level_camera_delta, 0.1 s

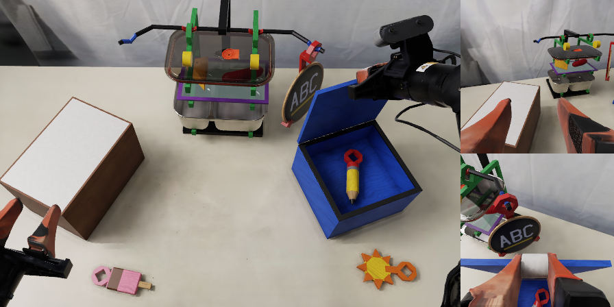R 246 530 468, -26 66 70, 94 0 35, 26. L -273 529 213, 19 18 97, 98 3 -19, 49. Camera 849, 0 86 50, 100 0 0

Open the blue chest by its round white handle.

R492498528502501499493 L500500500500500500501
